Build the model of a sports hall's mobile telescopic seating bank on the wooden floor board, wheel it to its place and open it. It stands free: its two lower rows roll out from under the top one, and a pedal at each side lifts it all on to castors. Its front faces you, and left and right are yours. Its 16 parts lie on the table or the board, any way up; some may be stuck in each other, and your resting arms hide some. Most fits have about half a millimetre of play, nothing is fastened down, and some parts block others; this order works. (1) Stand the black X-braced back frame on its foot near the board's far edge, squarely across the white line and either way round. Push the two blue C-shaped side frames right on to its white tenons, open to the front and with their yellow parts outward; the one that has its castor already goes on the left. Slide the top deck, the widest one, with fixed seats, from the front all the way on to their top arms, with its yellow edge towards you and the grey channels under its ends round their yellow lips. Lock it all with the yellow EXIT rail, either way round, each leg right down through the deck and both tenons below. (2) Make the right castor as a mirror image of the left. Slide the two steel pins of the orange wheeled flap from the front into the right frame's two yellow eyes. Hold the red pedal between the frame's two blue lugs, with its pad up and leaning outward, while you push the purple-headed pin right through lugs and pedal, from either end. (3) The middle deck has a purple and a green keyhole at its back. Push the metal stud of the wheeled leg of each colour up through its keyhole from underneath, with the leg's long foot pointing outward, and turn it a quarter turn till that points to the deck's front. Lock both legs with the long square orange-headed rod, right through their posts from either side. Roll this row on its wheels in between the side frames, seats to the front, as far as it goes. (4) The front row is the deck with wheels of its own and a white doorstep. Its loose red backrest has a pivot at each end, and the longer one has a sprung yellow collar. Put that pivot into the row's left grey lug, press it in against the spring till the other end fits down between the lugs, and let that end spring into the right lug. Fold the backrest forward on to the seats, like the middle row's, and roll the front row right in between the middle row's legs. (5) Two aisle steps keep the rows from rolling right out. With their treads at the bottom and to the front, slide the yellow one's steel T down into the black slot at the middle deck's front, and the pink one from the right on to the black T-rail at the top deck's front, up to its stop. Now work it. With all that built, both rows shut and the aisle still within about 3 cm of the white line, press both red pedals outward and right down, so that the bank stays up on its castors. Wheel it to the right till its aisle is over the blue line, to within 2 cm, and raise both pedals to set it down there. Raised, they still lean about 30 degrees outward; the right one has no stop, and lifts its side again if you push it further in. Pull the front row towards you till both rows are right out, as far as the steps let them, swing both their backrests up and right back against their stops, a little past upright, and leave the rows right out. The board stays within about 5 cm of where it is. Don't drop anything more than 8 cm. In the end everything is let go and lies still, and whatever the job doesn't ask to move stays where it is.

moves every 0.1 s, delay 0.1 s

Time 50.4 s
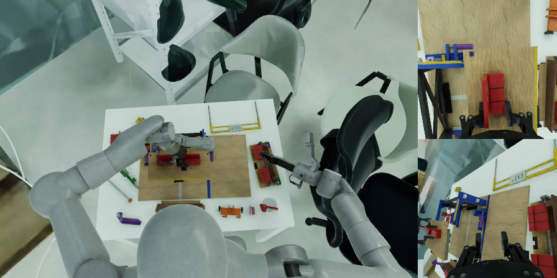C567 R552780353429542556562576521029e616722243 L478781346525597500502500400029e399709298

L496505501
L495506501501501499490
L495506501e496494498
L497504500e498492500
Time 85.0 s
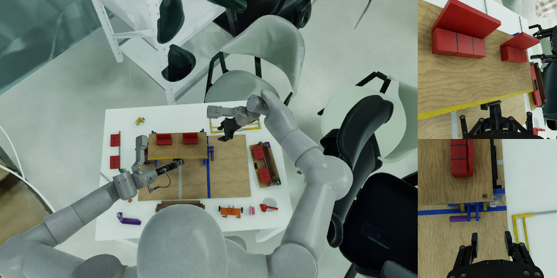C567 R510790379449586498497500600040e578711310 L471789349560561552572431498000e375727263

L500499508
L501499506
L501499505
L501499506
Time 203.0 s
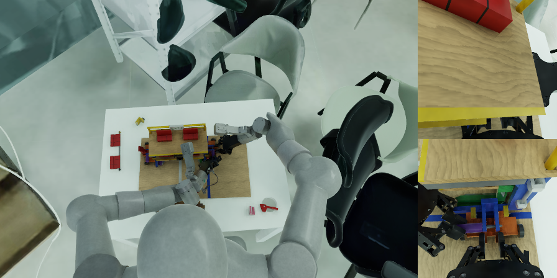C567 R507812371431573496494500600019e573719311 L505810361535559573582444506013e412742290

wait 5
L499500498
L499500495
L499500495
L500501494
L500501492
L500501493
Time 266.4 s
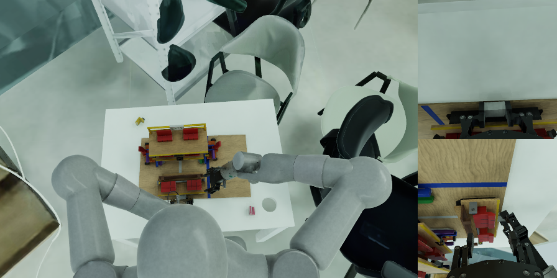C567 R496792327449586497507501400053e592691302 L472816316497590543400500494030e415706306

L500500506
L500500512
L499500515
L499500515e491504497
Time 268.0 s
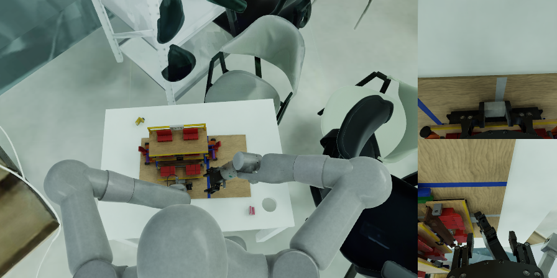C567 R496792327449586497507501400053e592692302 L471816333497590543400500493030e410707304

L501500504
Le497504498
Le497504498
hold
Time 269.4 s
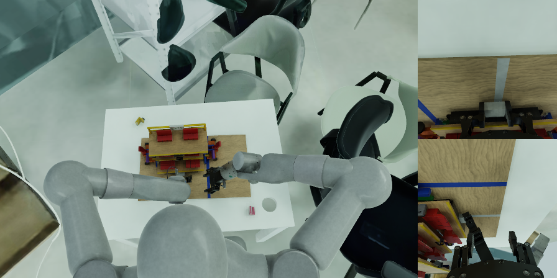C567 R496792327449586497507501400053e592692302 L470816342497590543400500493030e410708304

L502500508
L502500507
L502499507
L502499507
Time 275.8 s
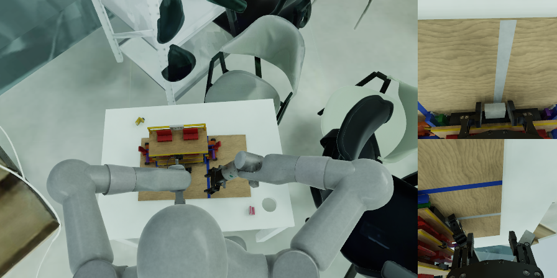C567 R497792327447585496496493400053e594693301 L470815349496591542400499492040e411707305

R508501504491514502500 L504463490501501499483
R506500503493512502500 L503461492501501499483
R505500503493511502500 L503460493501500499488
R504501501496507501500 L503474497
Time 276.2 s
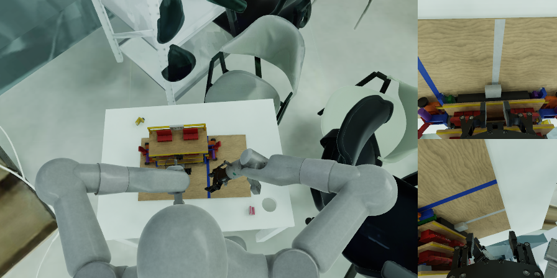C567 R499792327444583496476479405053e597695298 L470800344496591542400500492024e407699303

R504501502496507501500 L503474497
R504500502494509501500 L501468493
R505500503494510501500 L503461494
R504500503496507501500 L503473497
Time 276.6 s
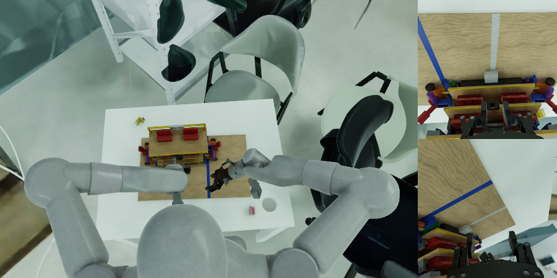C567 R500792328443582496467473410053e599696297 L470791341496591541400500492024e404693302

R505500502495509502500 L498473500501495495500e491478492
R506500503492513502500 L492468500500490491500e483476486
R506501502494510501500 L493472505502492494500
R506501503493511501500 L493483508501491492500
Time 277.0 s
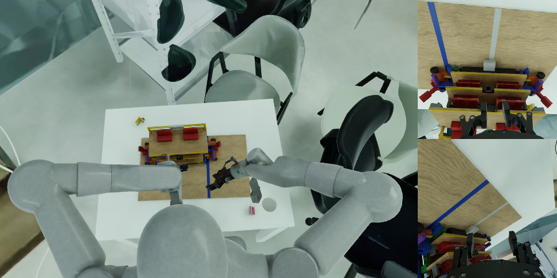C567 R502792328440580497455464419053e601698295 L468779341499591542402507482024e398686297

R507500503491514502500 L490489509500487489500
R509501503490516502500 L487492512500484488500
R510501502489516502500 L488496511499485488500
R511501501489516502500 L487498513499485488500
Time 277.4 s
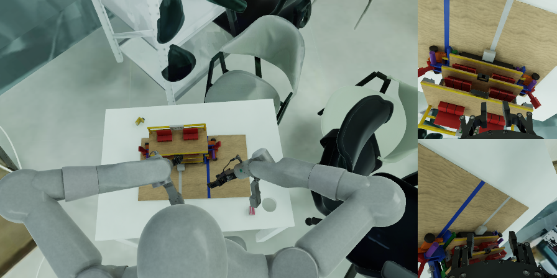C567 R504791329438578498440451436053e603699292 L463777344505591541410522463024e391688292

R511500501489516502500 L486498514500484488500
R512500499489515501500 L486499514500484488500
R512501497488515501500 L486499514500484488500
R513501496488515501500e509506486 L486499514500484488500
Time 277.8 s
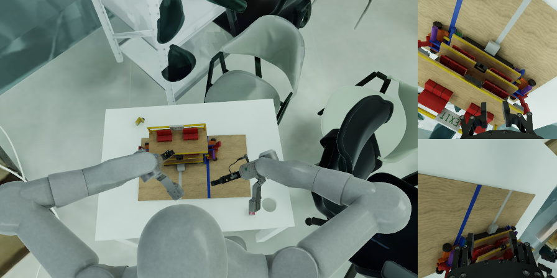C567 R508791329436577499431442457053e606700288 L458777348511590542423534446024e384691286

R514501495488514501500e509505485 L486499514499485488500
R515501493487514501500 L485499514499485488500
R516501492486514500500 L485498515500484488500
R516501492486514500500 L485499514500484488500
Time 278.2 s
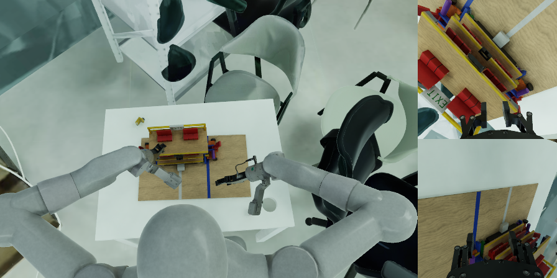C567 R514792326435576498424436488053e609701283 L451777354517588544447546429024e379696280

R516500493487514500500 L485499514500484488500
R516500493487514500500 L485499514500484488500
R516500492487514500500 L485499514500484488500
R516500492487514500500 L484499514500484489500
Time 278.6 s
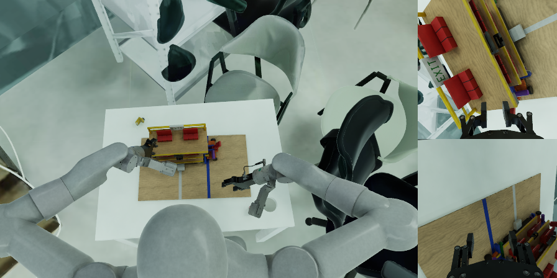C567 R519792323435576496424436512053e612700279 L446777358522586547470552420024e375699275

R517500493487514501500 L484499514499484489500
R516501494487513501500 L485499514499485488500
R517503494487514500500 L484499515500485489500
R516504493487514501500 L483499514500484489500
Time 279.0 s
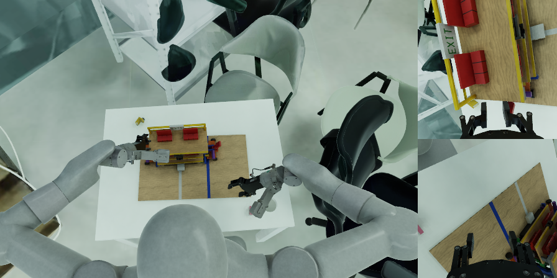C567 R524792319433574493430440539053e614700274 L440778363525582551497553415024e373703271

R516505493487514502500 L484499514500484489500
R516507492486513502500 L484499514500484489500
R516508492486513502500 L484499513499484489500
R516510492486513503500 L484499513499484489500
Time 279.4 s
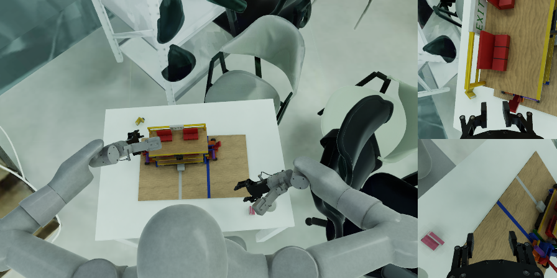C567 R530793316430571492441449562053e616700270 L434778367527578556525550417024e372706268

R515511491486513504500 L484499514500485489500
R515513490486513504500 L484500514500485489500e499513493
R515514490485513504500 L483500514500484489500e499513494
R515514490485512504500 L484504515499484488500
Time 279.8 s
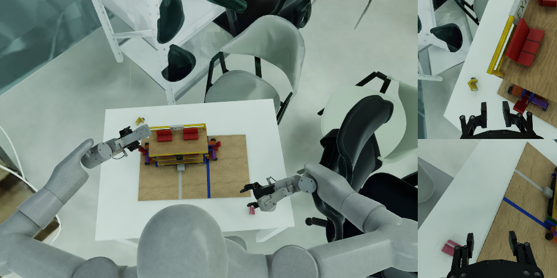C567 R535797313423564491459462583053e616702268 L427778373526574562554542427024e372710266

R514514490486512504500 L485506516499485489500
R513515489486512504500e501508497 L487510519499485489500
R513515488485512505500 L490514520498485488500
R513515488486512505500 L491521522498486489500
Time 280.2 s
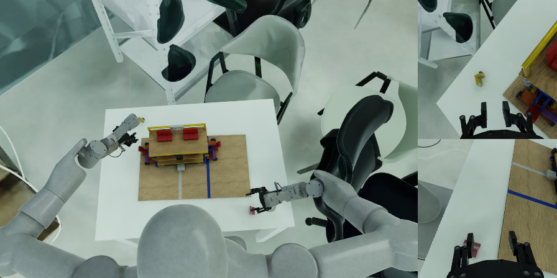C567 R540802310418556493477478595053e616703267 L421782380524571566576529441024e373715267

R513515489487511504500 L493524523498487490500
R509510492491507502500 L496519517498491493500
R508509493492506502500 L498520517498492494500
R507508494491507503500 L498524521499491493500
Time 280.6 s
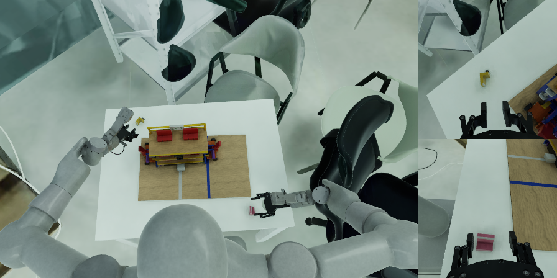C567 R544805307414552496490491599053e616705268 L418791387523570567586517453024e377721272

R508510492491507502500 L499527521498491493500
R505507494494504501500 L499518514498494496500
R503504497 L500513513499495497500
R501502499e501504496 L500513513500495496500e513514507
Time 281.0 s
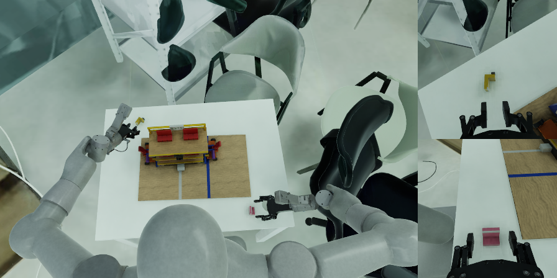C567 R546808305413550497497500600053e616707268 L417800394521570568592510461024e383727277

Re501503495 L500513511499496496500e513514506
R502502498 L501511509499496497500
R502501498 L500508508500497498500
L501506506500498498500
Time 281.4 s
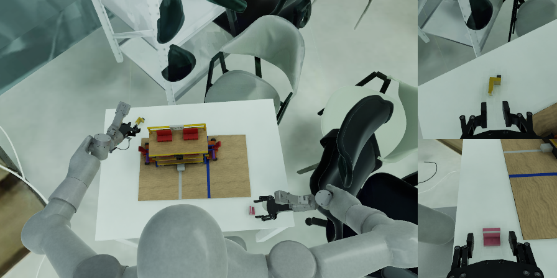C567 R546808305413549497497500600053e616707267 L416805397520570568594506466024e387730279

L500505506500498498500
L502504506500498498500
L502504505
L502504506500498498500
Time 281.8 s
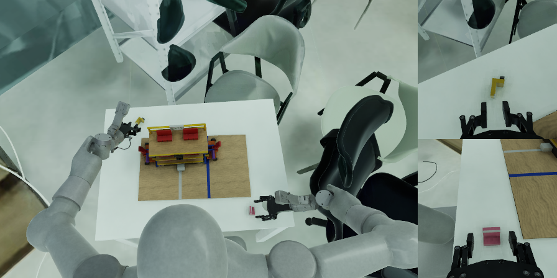C567 R546808305413550497497500600053e616707267 L416807399520570569595503469024e389732281

L501502504
L502500502
L501498502
L501498502
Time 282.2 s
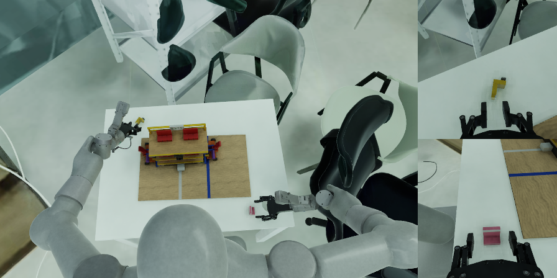C567 R546808305413550497497500600053e616707267 L416809399520570569596502470024e390733282

L502498502
L503498502
L503498502
L501498501
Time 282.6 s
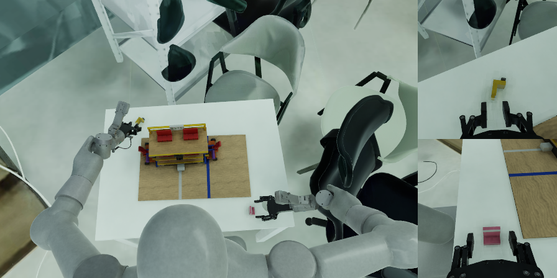C567 R546808305413550497497500600053e616707267 L416809400520570569595502470024e390733282

hold
hold
R495506501 L501503505
R491510501500501500500 L503506508
R490511499 L505508508499501500500
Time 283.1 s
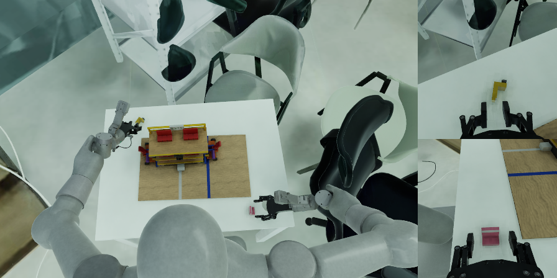C567 R545809306413550498497500600053e616708268 L416809401520570569596502471024e392733283

R493510498 L503506506
R494508499 L502505506
R493506498 L502505505
R494504498 L502504503
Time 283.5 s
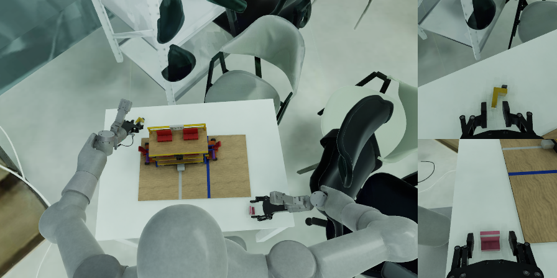C567 R542812306413550498498500600053e615710271 L418812404521570568595501470024e396734286

R494504498 L501504504
R493504499 L502505504
R493504498 L502505504
R496503498500500501460 L501503502500500500477
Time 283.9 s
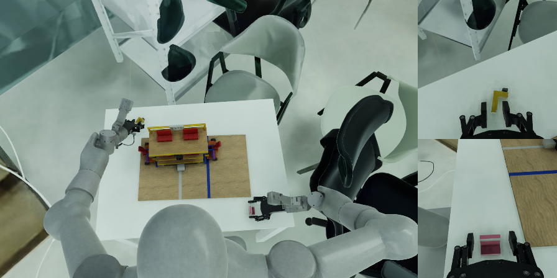C567 R540813306413550498498500600053e614711272 L418813405521570568595501470024e398734288

R498502498500500501460 L500501500500500500477
R499501499500500500460 L500500500500500500487
R500501499500500500472 L500500500500500500493
R500501499500500500472 L500500500500500500493
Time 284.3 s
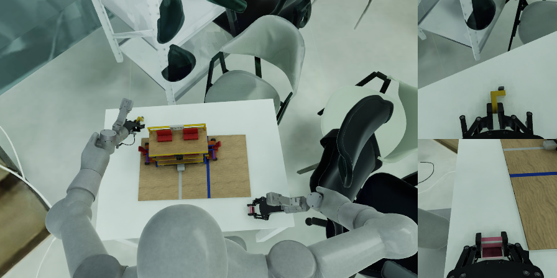C567 R539814305413549498498500600029e614711272 L418814406521570568595501470008e399734288

R500501499500500500472 L500500500500500500494
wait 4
R499490501501499498490 L501487499499500499494
R498478502502497497490 L502473499498500498494
R495478509506495496490 L506463499497499494494
R493487513509494494490 L511463497495498491494
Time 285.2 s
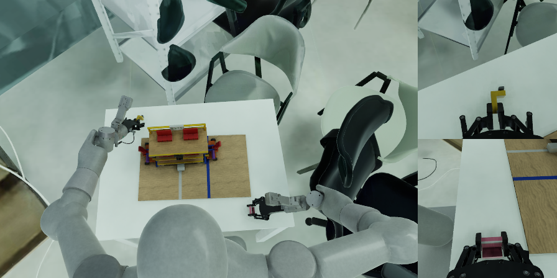C567 R539810305415552496494498600029e615708269 L419807405523571566595497470007e396732287

R492492512508493494490 L511466496494498490494
R492492512508493493490 L511465497494498490494
R492493512509492493490 L512465497494498489494
R492492511508493494490 L511466497494498490494
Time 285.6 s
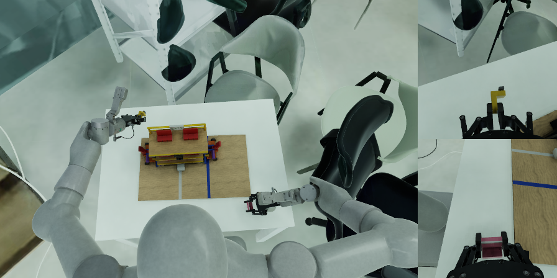C567 R536807309422562494481486597029e616706269 L426792403533573560594478474007e392727287

R492493511508493494490 L510467496494498490494
R491492511508492493490 L512465497494498489494
R491493511508493494490 L511467497494498490494
R490492511508492494490 L512467494495498490494e499500499
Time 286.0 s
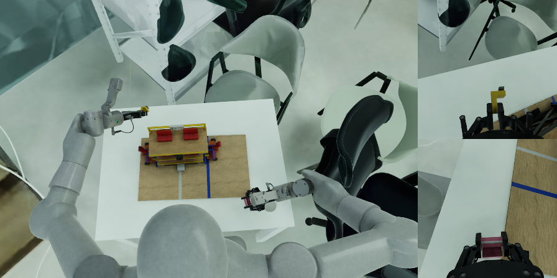C567 R534806312429570493471480594029e616705269 L430781401542573555591463479007e391725287

R490493511509491493490 L514467491495498488494
R490492510508493494490 L512474491495498489494
R490492509508492494490 L512480485496497489494
R490493510509491492490 L516481478497496486494
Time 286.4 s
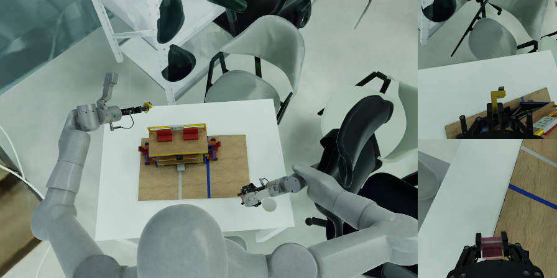C567 R531804315438578494457472586029e615704272 L437768397553567551583446486007e389726285

R491493510507493494490 L511488480498498489494e485503483
R491493509507493495490 L510494478499498490494e482502478
R492494510508492493490 L512496471500496489494
R490493508507492494490 L512500471500496490494
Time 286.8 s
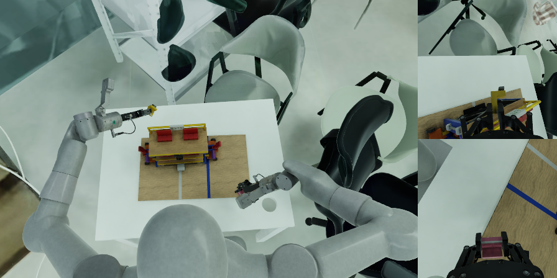C567 R528803318445583497447468579029e614703274 L442763389561559553574433490007e384728278

R490493509507492494490 L512502470500497490494
R491494510508492493490 L514501468500496488494
R490493509508492493490e496502509 L513503468500496489494
R491493508508492493490e495503509 L513503467500497489494
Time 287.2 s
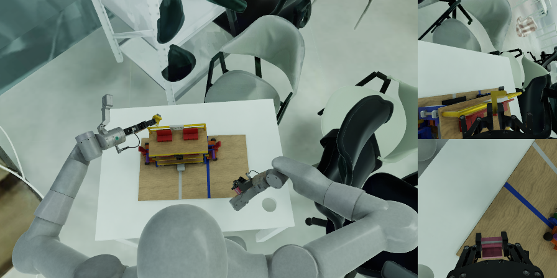C567 R526801322454589501436466569029e612702279 L448763378566548558562422493007e378731265

R490495507507492494490 L514501466501497488494
R491495507506492494490 L513502468500497489494
R491493509507492493490 L514503467500496489494
R490493509508492493490 L515502466500496488494
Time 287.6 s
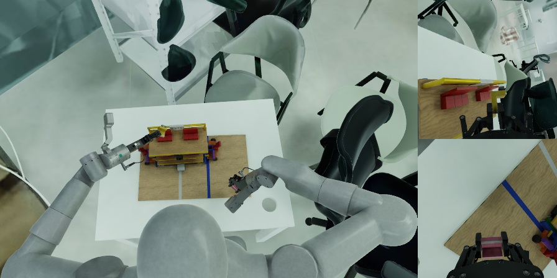C567 R523799325463593505426467558029e609703283 L454762366570535562548413494007e375732253

R490493508508492494490 L515503467500497489494e497504473
R490494508508492493490 L514504468500497488494e499506474
R490494509508491492490 L515504466500496487494
R490494507507492494490 L514507469500496489494
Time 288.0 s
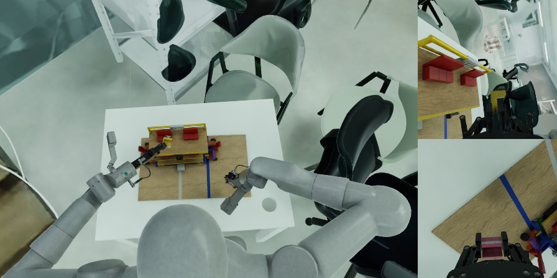C567 R520797329473595514415469544029e605702289 L461762352571519568530405495007e374734242

R491494508507492494490 L514515474500497489494
R492495508508492492490 L514524476499497488494
R491494508507492493490 L512527478498497489494
R491495506506492494490 L508531488498498492494
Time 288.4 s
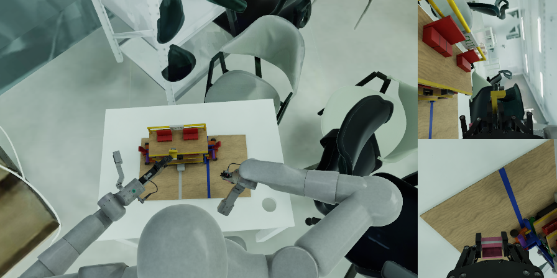C567 R517796332479596520409473533029e601701294 L466768344570508571517402495007e376738236

R492495508507492494490 L505536497499499494494
R491495507507492493490 L504538500499499494494
R494496504505495496490 L503525500499499496494
R493496505505495496490 L502525501499500497494e515517498
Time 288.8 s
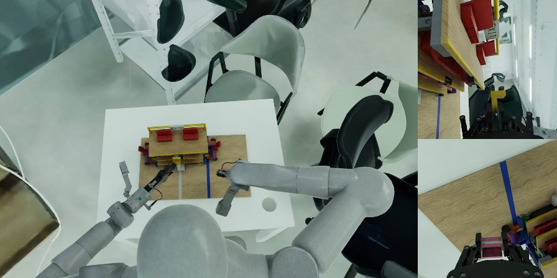C567 R515794335485595528405479521029e596699299 L468780342569502572508400496007e382746235

R494495507506494494490 L502530503499500496494
R492495507506493493490 L501535504498499496494
R494496505504495496490 L502524502
R494496505505495496490 L501517506500500498494
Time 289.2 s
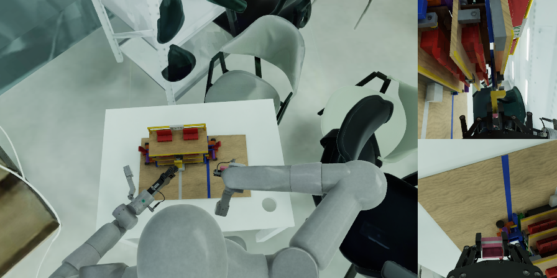C567 R512793337489594534402484512029e592698303 L468792343569500573503400497007e388753236

R495496507506495495490 L501515510
R494497505505495495490 L501514510500500498494
R495497504504496496490 L502510508
R496497504503496497490 L502509507
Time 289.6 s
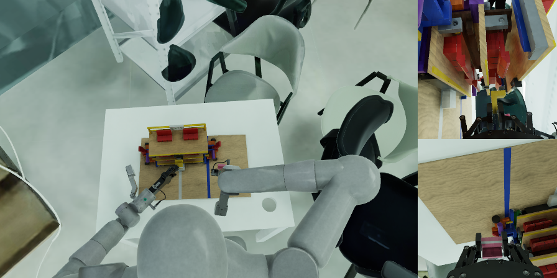C567 R511792339493591540401490505029e588697305 L468798347569498573501400497007e392756239

R498498503502497498490 L501505504
R498497504503497497490e490489506 L501502501
R496497505504496496490e485486509
R494495507505495495490
